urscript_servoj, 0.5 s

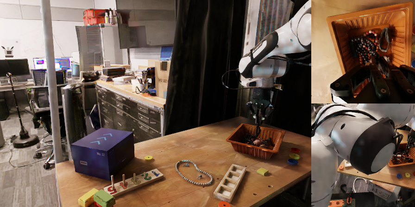R joints -40 31 -9 -89 6 118 -141, 463 -513 127, 0 0 -100, -100 2 0, 10. Camera 128 478 466, 70 -67 -25, -69 -72 -3
servoj([-0.7040, 0.5330, -0.1643, -1.5538, 0.0971, 2.0655, -2.4529])
rq_move(223)

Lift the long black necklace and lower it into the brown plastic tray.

servoj([-0.6604, 0.4484, -0.1547, -1.8132, 0.0924, 2.2422, -2.4307])
rq_move(254)
